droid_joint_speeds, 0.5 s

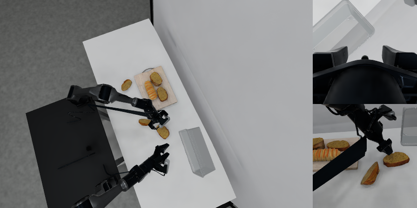R joints 2 88 -40 -24 -11 70, 405 -235 260, 82 18 -55, 26 74 63, 59. L joints -33 144 -108 -31 35 59, 446 -68 90, 21 -50 -84, 94 35 2, 99. Camera 374 -150 1183, 8 20 -98, 92 -38 0

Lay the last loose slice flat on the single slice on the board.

[-0.01, -0.02, 0.00, -0.07, -0.01, 0.13, 0.42, 0.00, 0.00, 0.00, 0.00, 0.00, 0.00, 0.00]
